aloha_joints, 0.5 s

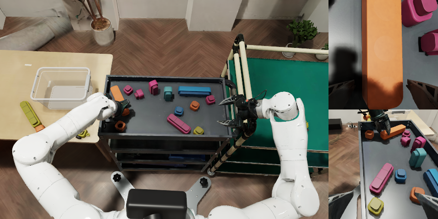R joints -37 -26 52 -77 32 16 86, 461 -253 300, 14 78 -61, 99 -15 4, 75. L joints 0 -40 23 -85 -161 14 38, 542 202 112, 40 -24 -88, 43 -80 41, 64. Camera 8 -3 1199, 45 0 -89, 4 -100 3
[-0.001, -0.692, 0.402, -1.476, -2.816, 0.252, 0.664, 0.85, -0.649, -0.454, 0.907, -1.346, 0.555, 0.282, 1.509, 1.00]

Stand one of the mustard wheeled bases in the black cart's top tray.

[-0.101, -0.584, 0.407, -1.595, -2.698, 0.365, 0.685, 0.86, -0.649, -0.454, 0.907, -1.346, 0.555, 0.282, 1.509, 1.00]
